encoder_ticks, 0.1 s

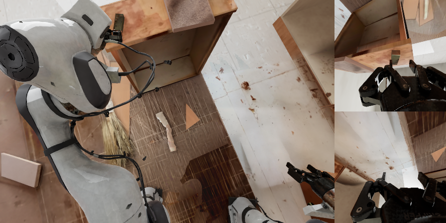R joints -6 -64 -5 -163 -1 127 -11, 345 -369 398, 48 -1 -88, 1 100 -1, 87. L joints -34 16 59 -69 -28 118 18, 725 450 664, 68 4 -74, -5 100 0, 53. Camera 404 225 1095, 18 2 -98, 10 -100 0
1976,1321,1988,196,2032,3498,1925,87,1666,2225,2716,1268,1730,3388,2253,53

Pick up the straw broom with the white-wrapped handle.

1976,1321,1988,196,2032,3498,1925,87,1575,2135,2749,1186,1835,3415,2216,62
